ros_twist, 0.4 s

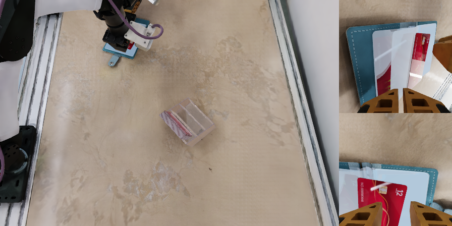R 268 65 35, 7 23 -97, -35 -91 -24, 25. L 272 167 44, -21 -64 -74, -22 -71 67, 0. Camera 382 -537 753, 2 44 -90, 100 -3 1

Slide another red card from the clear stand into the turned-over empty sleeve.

right_twist: {linear: {x: 0.000, y: 0.000, z: 0.000}, angular: {x: 0.00, y: 0.00, z: 0.00}}
right_gripper: {position: 0.025}
left_twist: {linear: {x: -0.005, y: -0.006, z: -0.034}, angular: {x: -0.02, y: 0.03, z: 0.01}}
left_gripper: {position: 0.000}
